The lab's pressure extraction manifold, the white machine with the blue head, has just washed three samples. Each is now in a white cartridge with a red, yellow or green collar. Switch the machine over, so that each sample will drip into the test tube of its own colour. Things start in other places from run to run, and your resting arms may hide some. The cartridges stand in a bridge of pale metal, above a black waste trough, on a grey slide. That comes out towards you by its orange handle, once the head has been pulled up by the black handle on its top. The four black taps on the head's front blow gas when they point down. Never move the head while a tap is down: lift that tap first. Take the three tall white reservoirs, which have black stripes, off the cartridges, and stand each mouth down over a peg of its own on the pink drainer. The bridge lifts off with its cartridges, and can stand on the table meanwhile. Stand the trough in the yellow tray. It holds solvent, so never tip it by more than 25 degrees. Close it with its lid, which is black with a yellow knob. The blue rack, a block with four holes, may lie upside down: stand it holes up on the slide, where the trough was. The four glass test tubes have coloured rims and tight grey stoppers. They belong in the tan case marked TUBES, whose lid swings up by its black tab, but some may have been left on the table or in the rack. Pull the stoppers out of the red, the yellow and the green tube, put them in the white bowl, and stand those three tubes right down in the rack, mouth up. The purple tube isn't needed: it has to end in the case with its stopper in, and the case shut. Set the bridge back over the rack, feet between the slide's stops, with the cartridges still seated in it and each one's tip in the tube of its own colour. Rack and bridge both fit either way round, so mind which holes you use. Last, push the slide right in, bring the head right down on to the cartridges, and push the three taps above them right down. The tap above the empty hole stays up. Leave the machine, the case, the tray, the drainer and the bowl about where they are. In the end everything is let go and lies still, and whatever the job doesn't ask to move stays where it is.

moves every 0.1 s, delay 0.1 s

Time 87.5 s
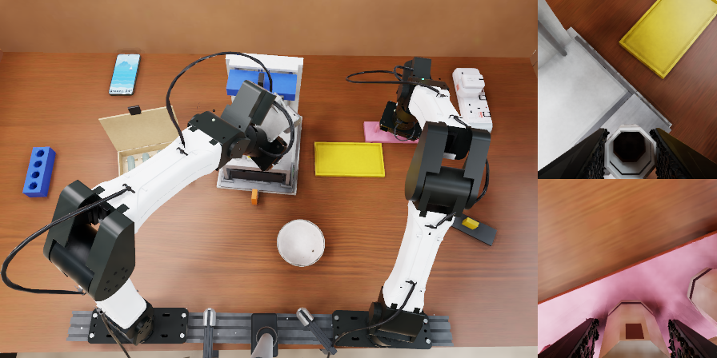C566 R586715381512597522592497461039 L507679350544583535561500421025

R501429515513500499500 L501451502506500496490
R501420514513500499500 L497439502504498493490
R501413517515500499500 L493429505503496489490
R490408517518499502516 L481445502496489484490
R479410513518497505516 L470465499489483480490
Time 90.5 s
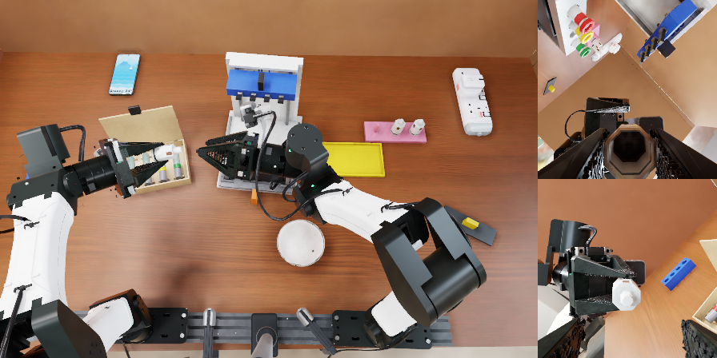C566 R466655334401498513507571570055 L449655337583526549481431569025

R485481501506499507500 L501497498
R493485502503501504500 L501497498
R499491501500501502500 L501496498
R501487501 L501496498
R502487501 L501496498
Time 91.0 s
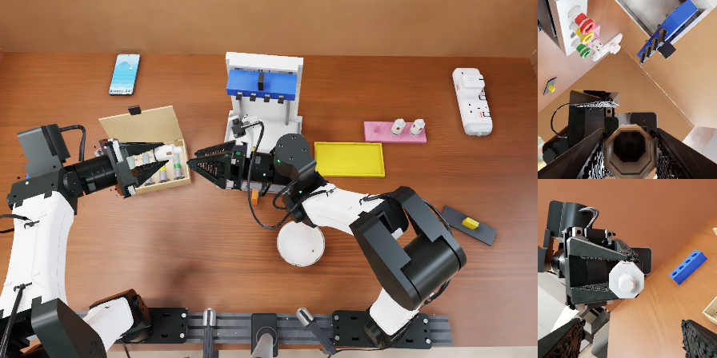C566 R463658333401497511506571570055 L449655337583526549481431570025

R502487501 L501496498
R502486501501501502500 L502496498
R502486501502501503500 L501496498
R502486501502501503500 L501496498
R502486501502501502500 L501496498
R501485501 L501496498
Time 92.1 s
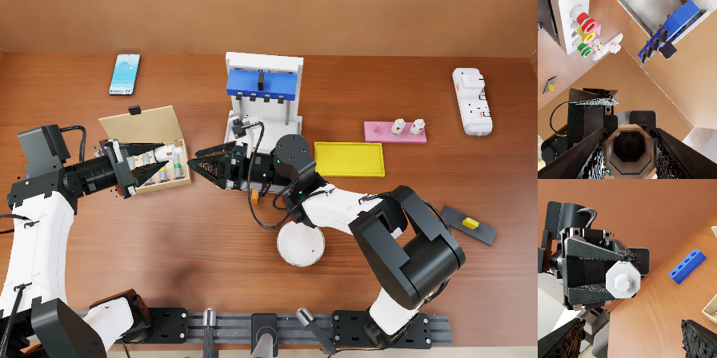C566 R463659333401497512506572569055 L449655336583527549481432570025

R502484501502501503500 L501496499
R502484500502500503500 L501496499
R502484500502500503500 L501496499
R502484500502500503500 L501497499
R502484500502500503500 L500497499
R502484500503500503500 L500497499
R502484500503500503500 L500497499
R502484500503500502500 L501497499
R502484500502500502500 L501497499
R502484500503500502500 L500497499
R502484500503500503500 L500498500
R502484500503500503500
R502484500503500502500
R502484500503500502500
R502484500503500503500 L500498500
R502484500503500503500
R502484500503500502500
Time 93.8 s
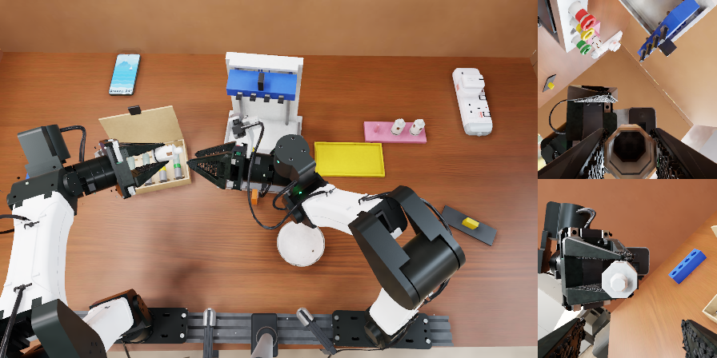C566 R463659333401497512507572569055 L450654336584525548481431570025

R502484500502500502500
R502484500503500502500
R502484500503500503500
R502484500503500503500
R502484500503500503500
R502484500503500502500
R502484500503500502500
R502484500503500502500
R502484500503500503500
R502484500503500503500
R502484500503500502500
R502484500502500502500
R502484500503500502500
R501484501503501503500
R501484501503501503500
R501484501503501502500
R502484501503501502500
R501484501503500503500
R501484500503500503500
R501484500503500503500
R502483500503500503500
R502483500503500503500
R502483500503500503500
R501483500503500503500
R501483500503500503500
R502483500503500503500
R502483500503500503500
R501483500503500503500
R501483500503500503500
R501483500503500503500
R501483500503500503500
R502483500503500503500
R501483500503500503500
R501484500503500502500
R501484500503500502500
R501484500503500502500
R501484500503500503500
R501484500503500503500
R501484500503500502500
R501484500503500502500
R501484500503500502500
R501484500503500502500
R501484500503500502500
R501484500503500502500
R501484500503500502500
R501485501503500503500
R501489501503500502500
R500494501
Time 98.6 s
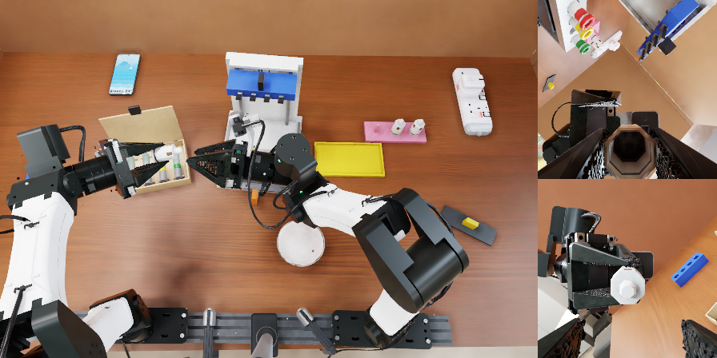C566 R463656333401496512506571570055 L450654336584525548481431570025

R500495501
R500495501
R500495501
R500495501
R500496500
R500498499
hold
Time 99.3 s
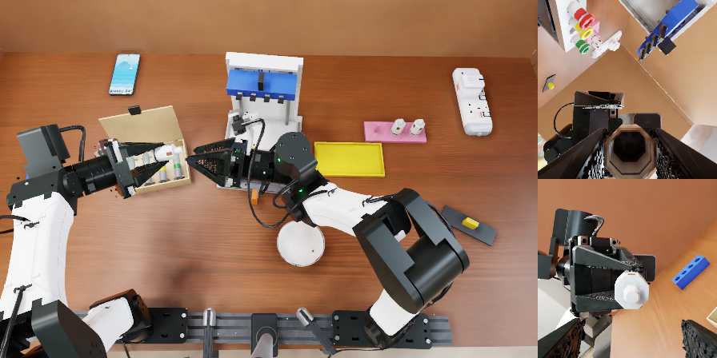C566 R463655333401495512505571570055 L450654336584525548481431570025

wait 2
R491494503
R482488506501499502500
R478489507
R476501506
R476516507497501497500
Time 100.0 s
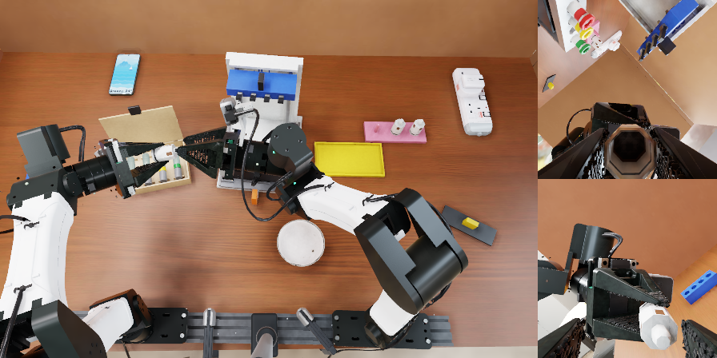C566 R458647334401490509500567575055 L450654336584525548481431570025

R475519507497501496500
R478515507498502497500
R480512507499502498500
R488520504496502497500
R494530501493502496500
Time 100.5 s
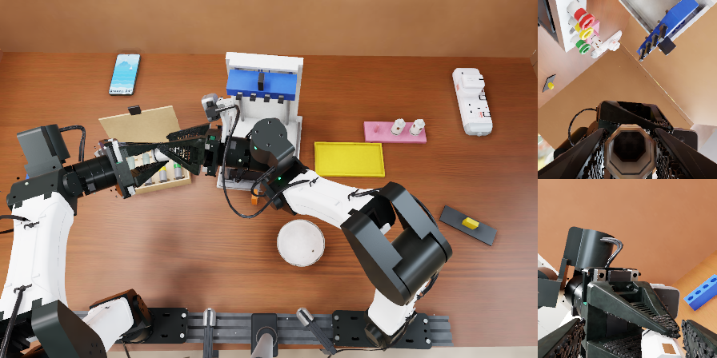C566 R451646335401490509501566575055 L450654336584525548481431570025

R496531500493501496500
R497531500493501495500
R497531500493501495500
R497531500493501495500
R497531500493500495500
R497530500493500495500
R497530500493500495500
R497530500493500495500
R497530500493500495500
R497530500493500495500
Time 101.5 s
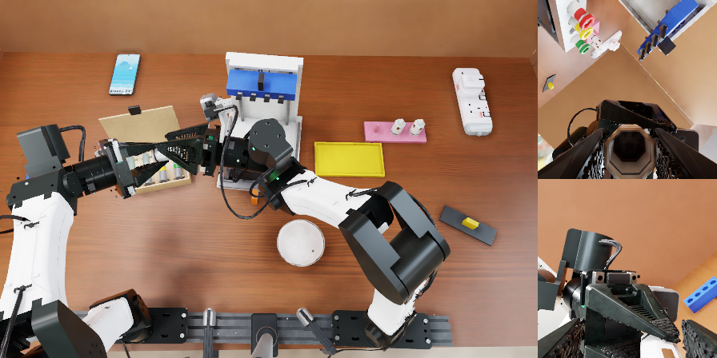C566 R451647335401491510501567574055 L450654336584525548481431570025

R497526499494500496500
R498516499496500498500
R500505500
hold
hold
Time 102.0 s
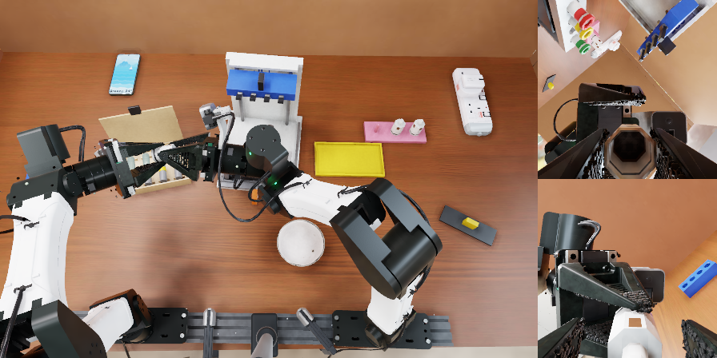C566 R451654335401495510503571570055 L450654336584525548481431570025

R501500501500501500460
R501500501500501500460
R500500501500501500466
R500499501501501500476
R500500501501501500476
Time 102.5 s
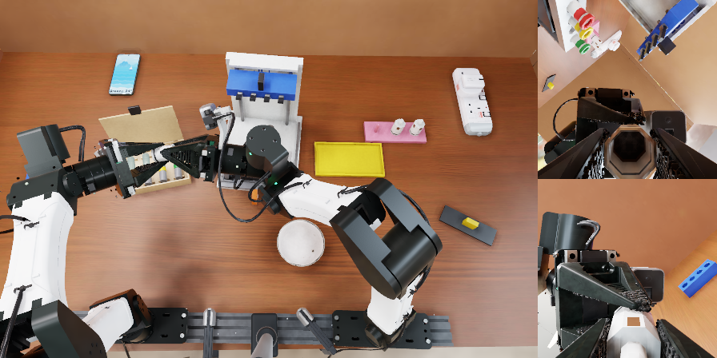C566 R451654335401495510503571570025 L450654336584525548481431570025

R500499501501501500476
R500500501 L500500500500500500521
L500500500500500500521
L500500500500500500517
hold
hold
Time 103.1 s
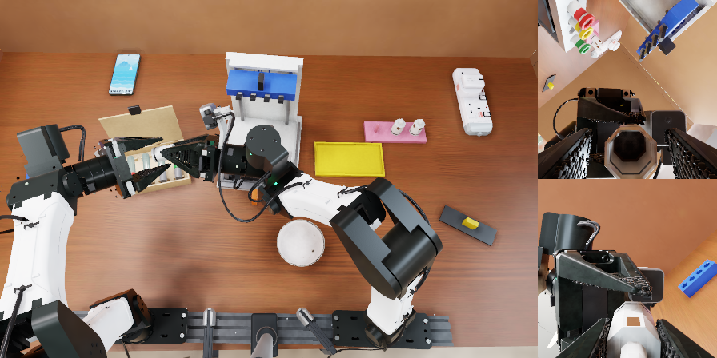C566 R451654335401495510504571570025 L450654336584525548481431570044

hold
R515492501 L495491499503500500500
R529485502503501500490 L490483498506501499500
R548480511502509497490 L487484496507501500500
R562475521501516494490 L484488496508502502500
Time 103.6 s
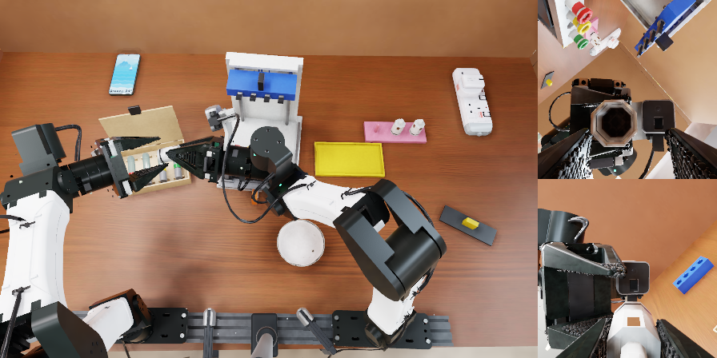C566 R457656337401499515510573568025 L448650335584524549479431569044

R571479523499522491490 L486499499508504508526
R576482524498525490490 L488507503510506514526
R576485529498528488490 L498510508517512521512
R574485536499529488490 L507514511520518527500
R570493540498530486490 L512517514522522529500
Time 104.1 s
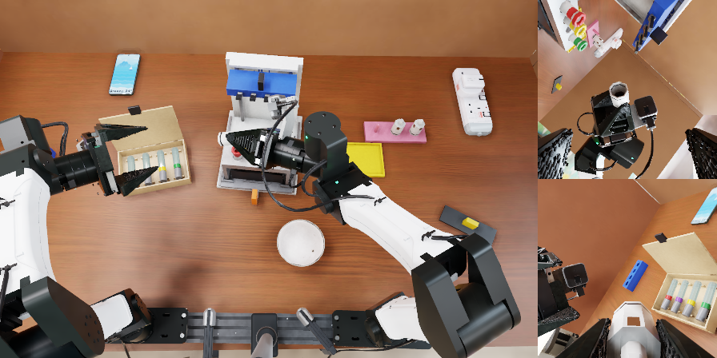C566 R488656345413523544544576547025 L446648336585529544496421561070

R568497543498530484490 L514520515522523530500
R566503544496529481490 L513522515522523529500
R568508545494528479490 L513522514521524529500
R570509544493527478490 L513522513521525528500
R572513542492526477490 L513523513521526527500
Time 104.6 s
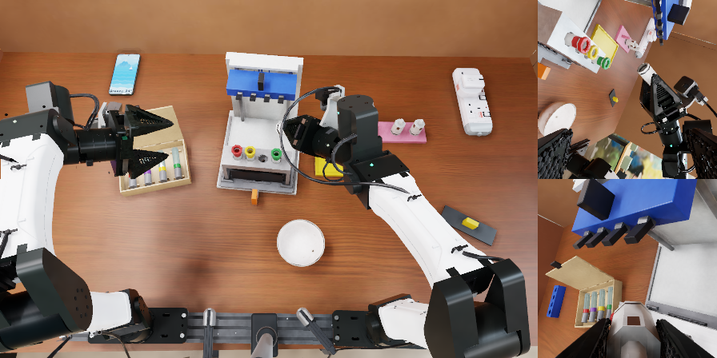C566 R519669358449559563578562505025 L455651342584548527541413526070

R574512539491525476490 L514524512521527526500
R576509538490523475490 L514525512521528525500
R578507541489521475490 L514525511521529524500
R579507544488520476490 L514525511521529524500
R575510548488517478490 L515524510521530523500
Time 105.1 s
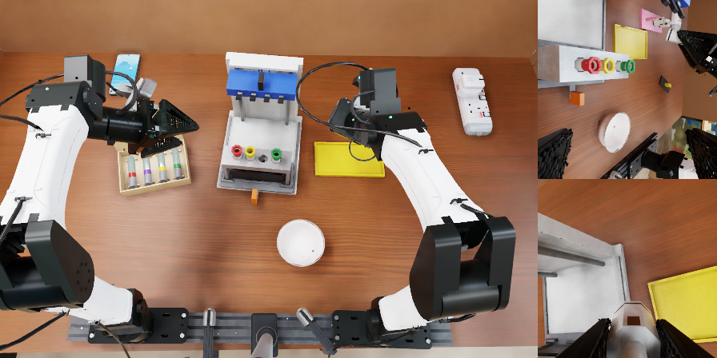C566 R545679368486583553589534471025 L463655346577561516563424486070

R571514550488514479490 L515524510520531523500
R563517545489511482490 L515525509520532522500
R558519538491510485490 L516526509520533521500
R546518528494507488490 L516526508519533521500
R537517521496506491490 L516525508519534520500
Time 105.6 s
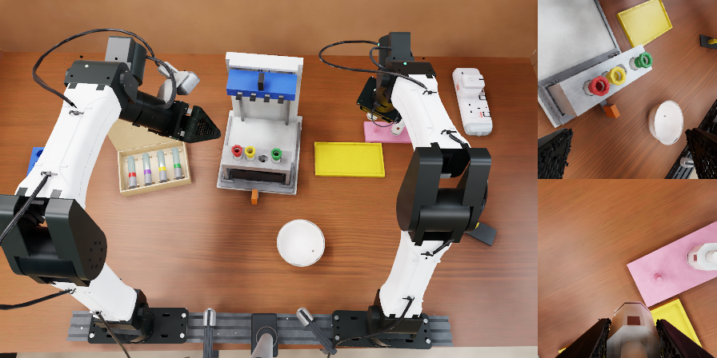C566 R568691382511593534588506453025 L473660349567574507563449442070

R525519509497503494490 L516525507518534520500
R518521502498502496490 L516526506518535519500
R507512501500502499490 L517526506517535519500
R499508498 L517526505517536519500
R498504500 L518526504516536518500
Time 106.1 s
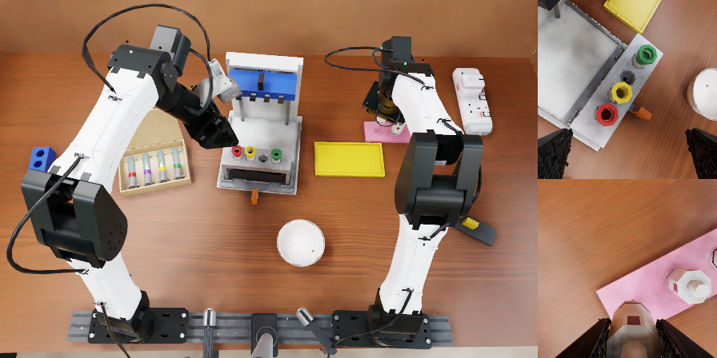C566 R573698383516594531588501452025 L484666351552585501533481407070

R501503500 L517526503515536518500
R501503500 L516526503514534517500
R501503500 L514527503513532516500
R500503500 L510537499508526514500
R500503500 L507547496504521513500
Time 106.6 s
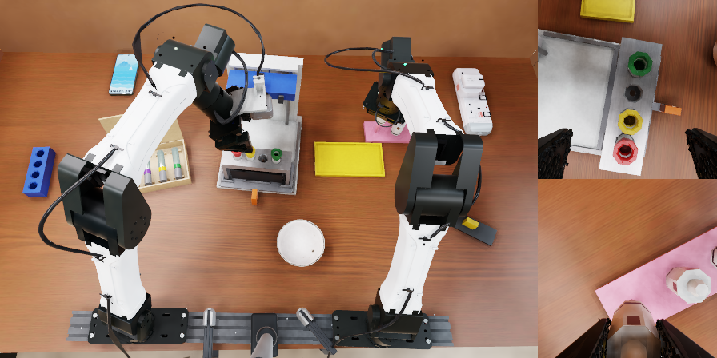C566 R573698383516594531587501451025 L493672351541591500496502400070

R500503500 L502547497500513510500
R500502501 L498546493496506509500
R500502501 L495536494495502507500
R501501501 L495527494496501507500
L496523494496501506500
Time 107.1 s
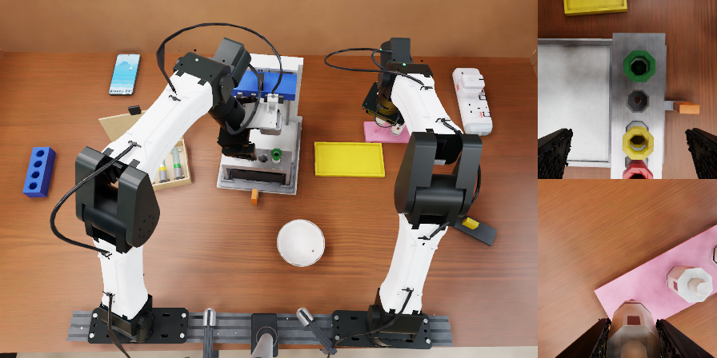C566 R573699383517594530587501451025 L494679351537593500489504401070

L496522494496501506500
L496522493495501505500
L495521493495501505500
L496521493495501505500
L496521493495501505500
L496521493495501505500
L496521493495501505500
L496521493495501505500
L496519495496501504500
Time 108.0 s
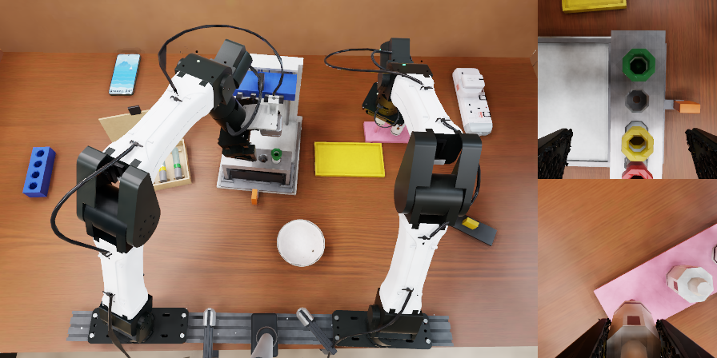C566 R573699383517594530587501450025 L493682350535594498489502401070

L497512497498501503500
L498505499
hold
hold
hold
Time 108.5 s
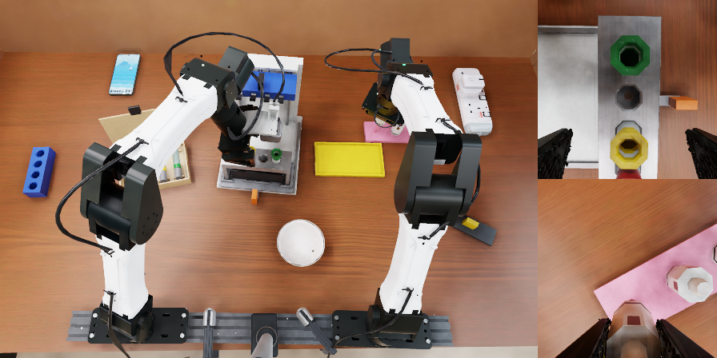C566 R573699383517594530587501450025 L493684349533594496488500401070

hold
hold
hold
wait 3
R500505499499500500490 L501507499499500500500
R500511498498500500490 L502516497
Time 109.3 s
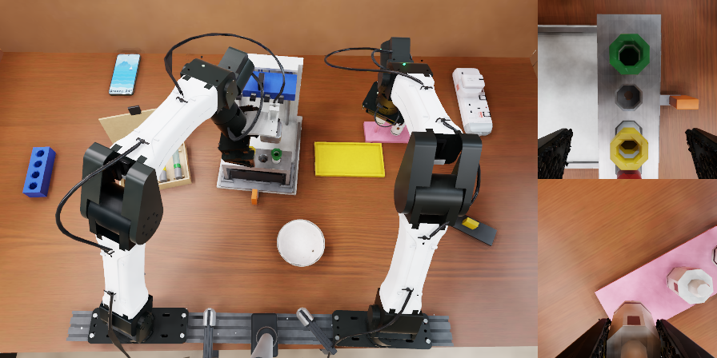C566 R573699383517594530587501450025 L493685350533594497488501401070

R500517497496500500490 L502521496
R500520497495500500490 L503522496
R500521497496500500490 L503519498
R500519498497500500490 L503520499
R500517499498500500490 L503518499
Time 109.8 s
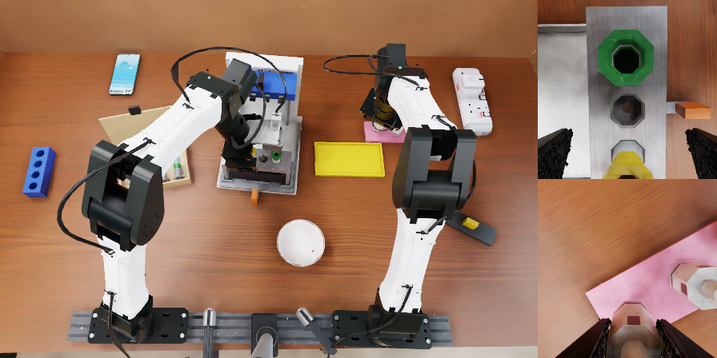C566 R573705383516595526587499450025 L494693349533594497486502401070

R500518498497500500490 L503516500
R500517497497500500490 L502510501
R500515497 L501506501
R500509498 L500504500
R500507497 L500503500
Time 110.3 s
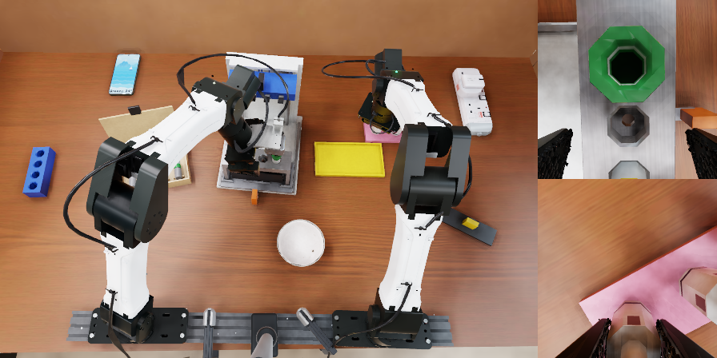C566 R573710384516596525587498450025 L495696349533594496486501401070

R500506495 L500503500
R500507495 L500503500
R500506496 L500503500
R500506495 L500503500
R500506495 L500502500
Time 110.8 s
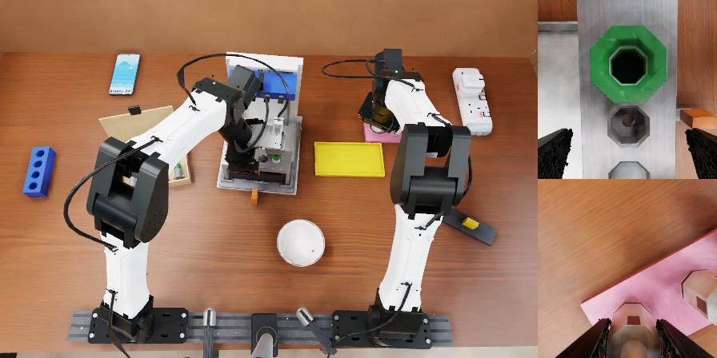C566 R573710384516596525587498450025 L495696349532594496487500401070

R500506495
R500506495
R500506495
R500506495
R500506495
